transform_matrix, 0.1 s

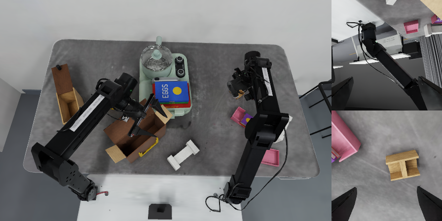R 471 -389 114, 10 -22 -97, 92 38 1, 71. L 229 12 261, -34 -80 -49, 89 -44 12, 76. Camera 4 11 941, 39 -3 -92, 2 -100 4
right matrix: -0.368 0.924 0.103 0.471 0.898 0.382 -0.220 -0.389 -0.243 0.011 -0.970 0.114; gripper: 0.071
left matrix: 0.311 0.888 -0.338 0.229 0.393 -0.445 -0.805 0.012 -0.865 0.118 -0.487 0.261; gripper: 0.076

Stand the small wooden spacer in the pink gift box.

right matrix: -0.559 0.816 0.150 0.496 0.787 0.578 -0.216 -0.384 -0.263 -0.003 -0.965 0.096; gripper: 0.072
left matrix: 0.311 0.888 -0.338 0.229 0.394 -0.444 -0.805 0.012 -0.865 0.117 -0.488 0.261
